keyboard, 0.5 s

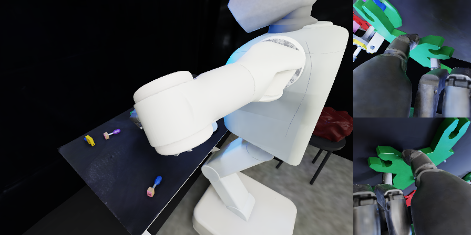R 333 609 1062, -25 97 -6, 25 0 -97, 31, tips -48 -74 201, -46 -116 202, -26 -75 100, -5 -78 93, 13 -85 83. L -139 493 622, 7 86 50, -99 -1 15, 32, tips -44 76 196, -44 117 198, -25 77 99, -4 79 94, 15 84 84. Camera 622, 0 62 79, 100 0 0

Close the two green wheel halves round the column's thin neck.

R> a58 r67 s12 q11 x31 L> x32
